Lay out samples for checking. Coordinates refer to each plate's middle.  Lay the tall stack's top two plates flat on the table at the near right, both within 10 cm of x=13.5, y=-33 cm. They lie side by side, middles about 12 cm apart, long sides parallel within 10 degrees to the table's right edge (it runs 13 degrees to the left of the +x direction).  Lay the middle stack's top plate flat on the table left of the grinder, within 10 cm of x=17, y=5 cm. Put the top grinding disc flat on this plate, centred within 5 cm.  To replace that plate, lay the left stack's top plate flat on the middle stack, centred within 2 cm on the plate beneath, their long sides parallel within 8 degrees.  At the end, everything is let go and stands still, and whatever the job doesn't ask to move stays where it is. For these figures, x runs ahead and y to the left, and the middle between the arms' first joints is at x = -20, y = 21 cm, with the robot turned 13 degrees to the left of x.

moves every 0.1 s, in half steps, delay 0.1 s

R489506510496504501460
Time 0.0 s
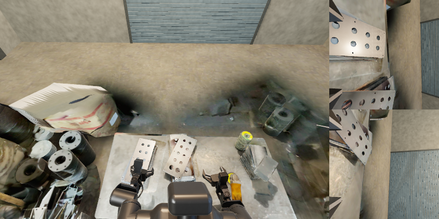C551 R573776357485527595599501515107e583758219 L464779359515560579598498483107e445771246

R476512519492510501460
R451518539486516504460e496542559
R432526553480522505460e482556589
R409530571476526505471
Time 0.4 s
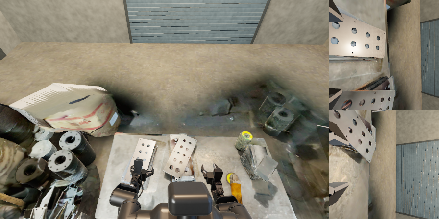C551 R566782363498538592600502501056e579765230 L464779359515560579598498483107e445771246

R398534580475530507483
R390532585475532509494e471548673
R398534586472530504500e501528688
R406536583472530502500e499508686
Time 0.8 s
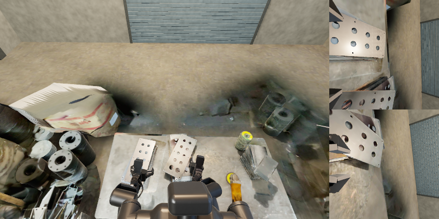C551 R548791377517557581597505476039e571774259 L464779359515560579598498483107e445771246

R412532580474528501500e494488678
R430522566482520500500
R446518552486514500500
R460514534490510499500
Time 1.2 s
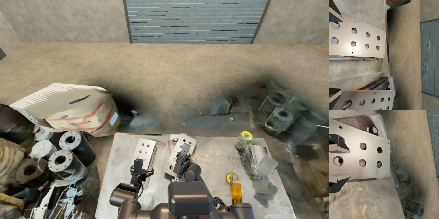C551 R534797389528568567591502459039e570773285 L464779359515560579598498483107e445771246

R475506526494508499500
R485502512
R495498505
hold
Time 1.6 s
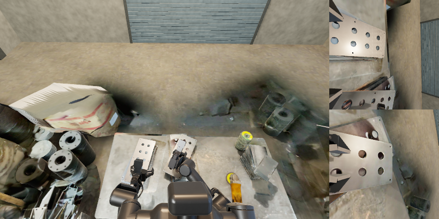C551 R530798393532571563589500455039e569769295 L464779359515560579598498483107e445771246

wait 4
R499512504
R499526508
R501534506500498498500
R500534502e517498508
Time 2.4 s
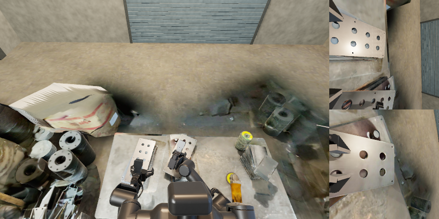C551 R530802393531571563589501455039e569769295 L464779359515560579598498483107e445771246

R502526500e522496511
R504516501
R502506502
hold
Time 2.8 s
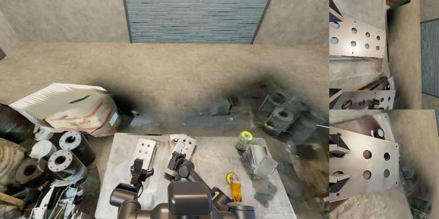C551 R529806393531571563590500455039e571769297 L464779359515560579598498483107e445771246

hold
hold
R502500500502500500462
R502500500502500500462
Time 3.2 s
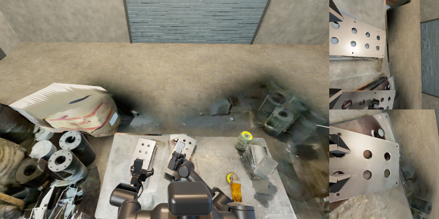C551 R530807394531571563590500455033e571769297 L464779359515560579598498483107e445771246

R500502498500500500474
R500502498500500500476
R500502500500500500476
R500502498500500500476
R500496498
R500490500
R500476500
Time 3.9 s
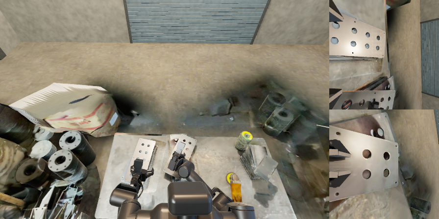C551 R530806393531571563590500456025e571769297 L464779359515560579598498483107e445771246

R500464502e515492518
R501458508e517490522
R500450518506500501490
R496458519506500503490
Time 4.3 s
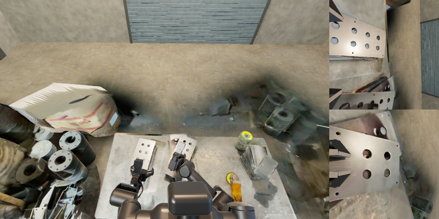C551 R530805391532573561590498456025e573768298 L464779359515560579598498483107e445771246

R498468516506502501490
R500474514506502501490
R500476514506502501490
R498476514506502501490
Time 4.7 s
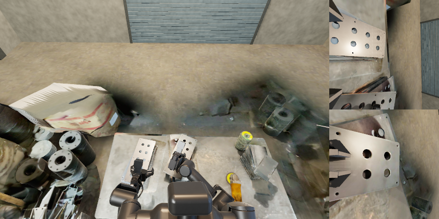C551 R530803391531573561590498456025e574768299 L464779359515560579598498483107e445771246

R498476514506502501490
R498480512
R501488508
R501492504
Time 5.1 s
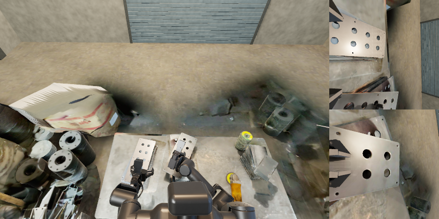C551 R530801393532571563590499456025e573767299 L464779359515560579598498483107e445771246

R500496502
hold
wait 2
R511500492500496500490
R522500485
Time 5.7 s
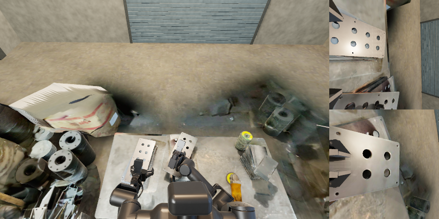C551 R530799393531571564590500456025e576768298 L464779359515560579598498483107e445771246

R546506468498490500490
R561508456498486498490
R585508444498482498490
R596506435498478498490
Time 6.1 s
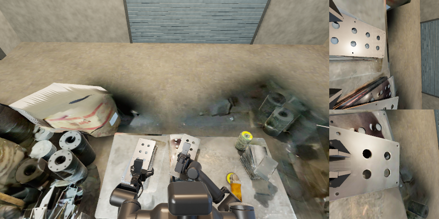C551 R539799387525571566593500464025e587768293 L464779359515560579598498483107e445771246

R612506429497478496490
R613506426498476498490
R613506424496476499490e624446405
R615508424496478497490e618426404
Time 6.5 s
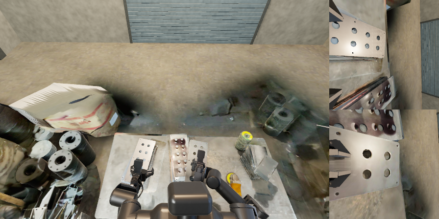C551 R562799372511572569599500484025e616760276 L464779359515560579598498483107e445771246

R606526431498482498490
R596544437497482496490
R566564451496488497490
R542574468496494497490
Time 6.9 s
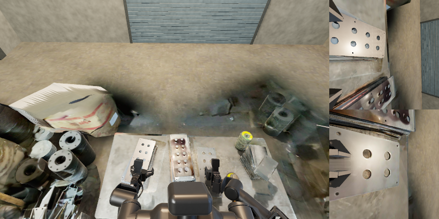C551 R579806361502572570600499497025e632747263 L464779359515560579598498483107e445771246

R522568485
R515562490
R505544495e482520488
R505530495e487516490
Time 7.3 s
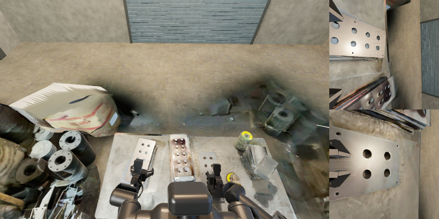C551 R581816359502572569600499499025e632747260 L464779359515560579598498483107e445771246

R508514497
R512506498
R510508497
R510508497
